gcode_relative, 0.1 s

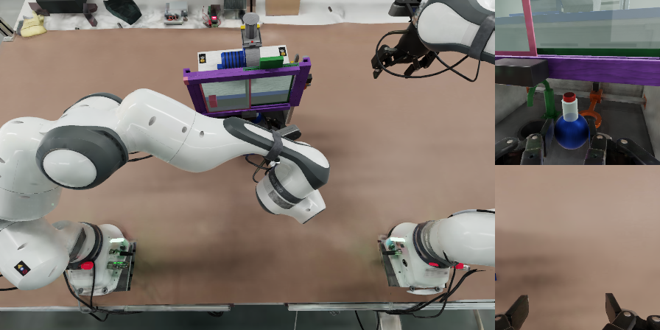R 444 -388 331, 0 0 -100, 2 -100 0, 84. L 365 -3 232, 90 36 -22, 37 -93 0, 40. Camera -51 23 935, 35 0 -94, 0 -100 -1

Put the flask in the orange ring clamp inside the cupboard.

T1 G91 G1 X0.0 Y0.0 Z0.0 A0.0 B0.0 C0.0 S83.8
T2 G91 G1 X5.8 Y0.4 Z0.1 A-0.1 B0.2 C-0.1 S0.4
